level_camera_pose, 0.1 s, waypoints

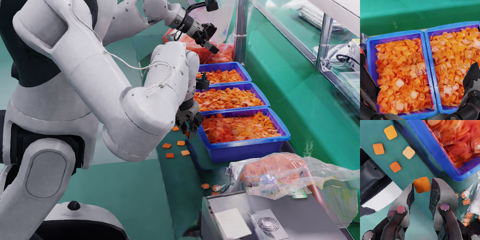R 24 682 1100, 15 95 28, 89 0 -46, 22. L 119 573 1476, 82 58 6, 5 3 -100, 121. Camera 787, 0 51 86, 100 0 0
R506671525515595528589500454022 L530643619582558506505503400121

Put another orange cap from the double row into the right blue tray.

R516670527515595528589500454000
